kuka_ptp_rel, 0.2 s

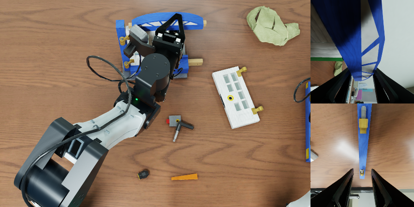R joints -26 117 84 -67 3 -18, 295 -411 66, -17 2 -98, -15 -99 0, 38. L joints -36 108 57 50 -17 -90, 472 -14 248, 95 -30 -1, 0 -1 100, 43. Camera 34 36 901, 34 0 -94, 0 -100 0

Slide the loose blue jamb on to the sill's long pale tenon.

R: GRIP(37.6)
L: PTP_REL {A1 0.46, A2 -0.13, A3 -0.59, A4 0.81, A5 0.49, A6 -0.04}
L: GRIP(0.0)
